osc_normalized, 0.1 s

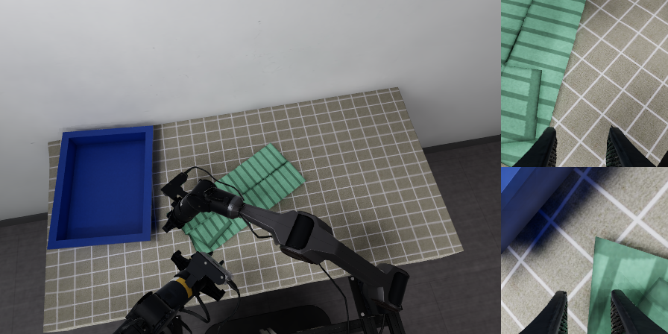R 307 217 34, 4 47 -88, 62 -70 -35, 24. L 147 115 171, 44 -52 -73, -78 -63 -1, 27. Camera 23 50 1036, 37 -8 -93, -20 -98 0

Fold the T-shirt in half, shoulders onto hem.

[0.000, 0.003, -0.017, 0.000, 0.000, 0.000, 0.53, 0.000, 0.000, 0.000, 0.000, 0.000, 0.000, 0.43]
